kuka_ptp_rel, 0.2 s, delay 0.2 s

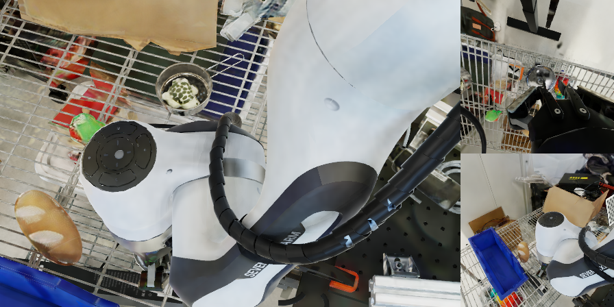R joints 20 35 1 -121 -4 156 5, 527 203 55, -1 -2 -100, -32 95 -1, 37. Camera 360 366 842, 16 -40 -90, -93 -37 0

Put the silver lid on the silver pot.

PTP_REL {A1 -0.60, A2 0.74, A3 0.12, A4 0.34, A5 0.05, A6 0.47, A7 -0.58}
GRIP(37.0)
